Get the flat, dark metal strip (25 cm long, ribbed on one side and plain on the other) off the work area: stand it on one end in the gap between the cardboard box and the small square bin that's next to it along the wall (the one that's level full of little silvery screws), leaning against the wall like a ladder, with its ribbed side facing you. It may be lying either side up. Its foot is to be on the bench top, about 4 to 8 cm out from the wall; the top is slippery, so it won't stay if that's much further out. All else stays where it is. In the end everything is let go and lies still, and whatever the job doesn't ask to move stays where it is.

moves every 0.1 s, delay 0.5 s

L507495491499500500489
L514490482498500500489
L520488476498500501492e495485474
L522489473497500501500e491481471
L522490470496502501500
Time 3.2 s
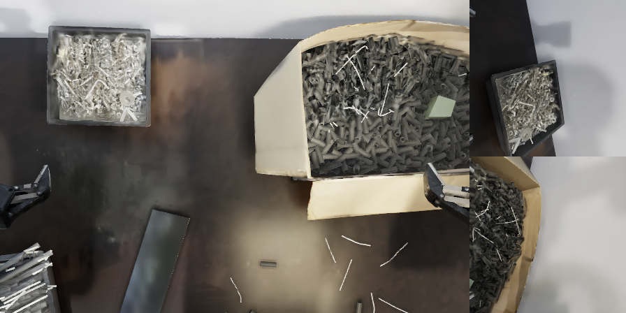C585 R588647265479557580596497527107e579644153 L421680265520558579597502474107e432641141

L514494482
L514495482498500500500
L518493476497500501500e492481479
L523491472496500501500e489476476
L514496481497501501500
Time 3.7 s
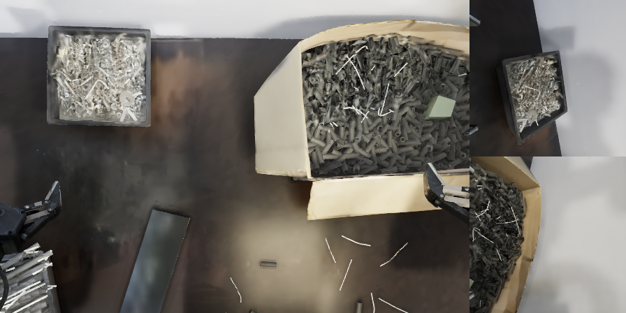C585 R588647265479557580596497527107e579644153 L429675255519561577597502475096e431635132

L516497481497501500500
L519497475496500500500
L524496471495501500500e494475480
L515499482497501500500e486481488
L515501481497501501500
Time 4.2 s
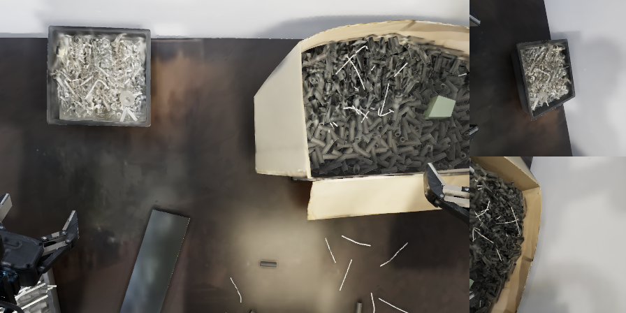C585 R588647265479557580596497527107e579644153 L436672244518565574597502474096e429627122

L519503474495500501500
L526503469494501500500
L525507470494501501500e491478489
L525510471493501500500e487481493
L525511470493501500500
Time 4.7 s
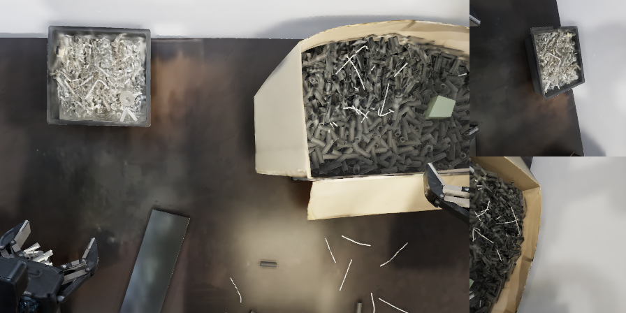C585 R588647265479557580596497527107e579644153 L444670234518569571597502474096e427619115

L523515472493501501500
L523519473492501500500
L521521474491501501500
L519525477491501501500
L518527481491501501500
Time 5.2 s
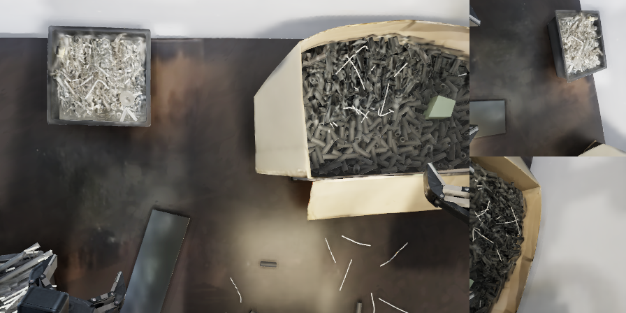C585 R588647265479557580596497527107e579644153 L454674219515576563596502474096e425610110

L515528482491500502500e503516509
L514530486491500501500e504520512
L511531489491501501500
L508527493492500502500
L506520495494500501500
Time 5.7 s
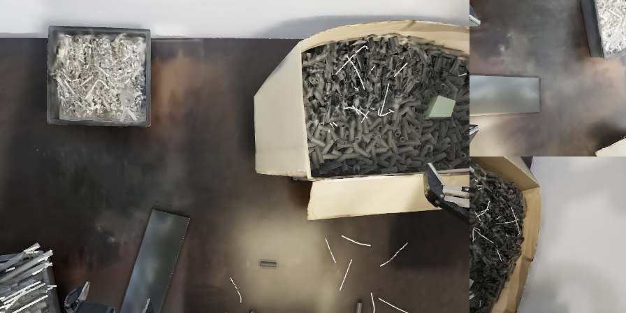C585 R588647265479557580596497527107e579644153 L463684206513585551596502472096e425610110

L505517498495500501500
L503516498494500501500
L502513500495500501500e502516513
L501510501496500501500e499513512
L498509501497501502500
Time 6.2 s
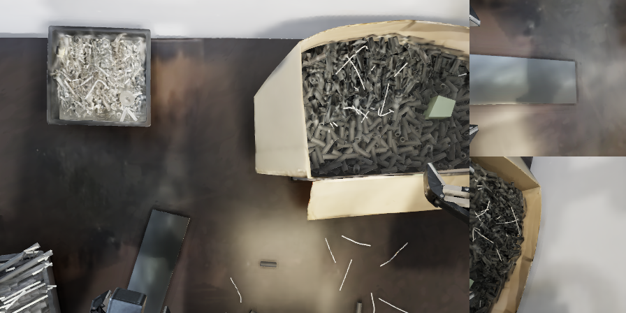C585 R588647265479557580596497527107e579644153 L468699199510592537596501472096e429619115

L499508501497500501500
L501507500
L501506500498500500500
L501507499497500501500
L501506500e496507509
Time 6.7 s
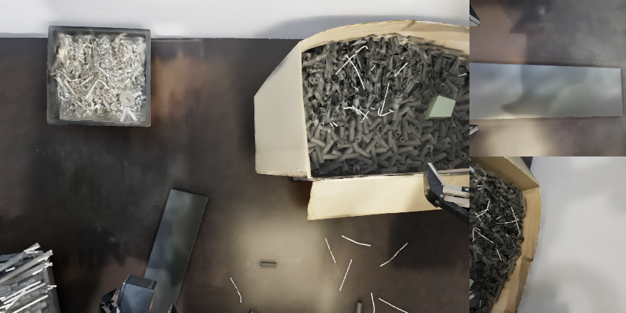C585 R588647265479557580596497527107e579644153 L470706197508596528596500471096e432626120

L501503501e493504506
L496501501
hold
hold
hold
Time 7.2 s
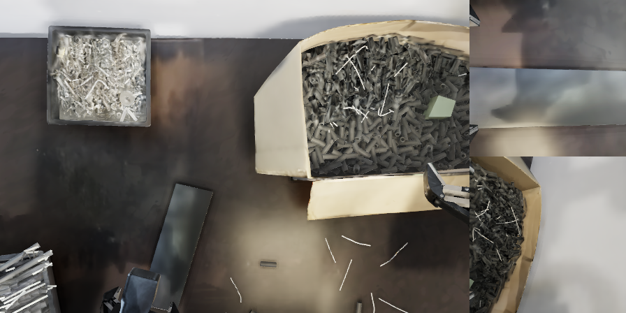C585 R588647265479557580596497527107e579644153 L470709197507597524596500471096e434629122

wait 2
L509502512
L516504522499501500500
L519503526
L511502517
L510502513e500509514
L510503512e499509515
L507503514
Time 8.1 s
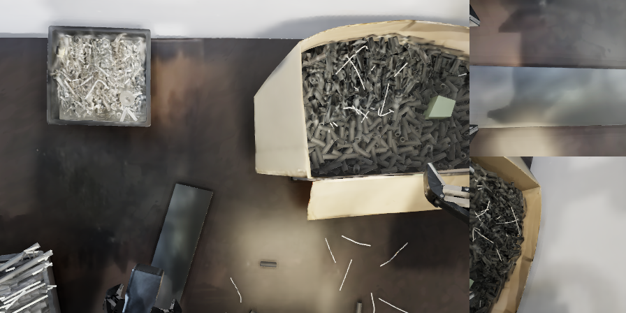C585 R588647265479557580596497527107e579644153 L472710199506597523596501471096e434632126

L507502510
L507501507
L506501506e495504509
L506501506e493504510
L501503507
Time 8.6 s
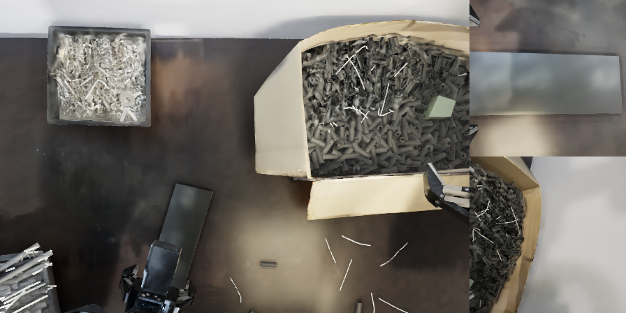C585 R588647265479557580596497527107e579644153 L478711207507597523596500471096e438639134

L504502506
L505501505
L504500502e494502505
Le492501504
L498502500
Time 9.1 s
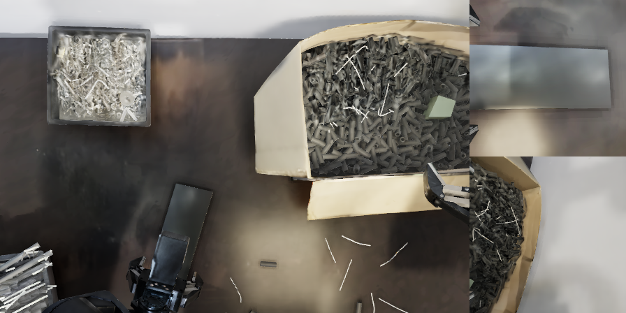C585 R588647265479557580596497527107e579644153 L480712211507597523596500471096e438641139

hold
hold
hold
L501502501500501500495
L500504502500501500495
